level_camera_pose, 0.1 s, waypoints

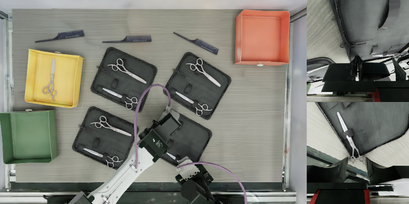R 174 815 -310, -15 93 34, 81 -8 58, 56. L 27 828 -187, 18 98 -11, 86 -21 -47, 0. Camera 844, 2 100 -3, 100 -2 0
R543704172485593534581492558056 L507707203518598489586479453000

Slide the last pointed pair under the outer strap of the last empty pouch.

R541704174486593533582492557050 L507710203518598489586479454001
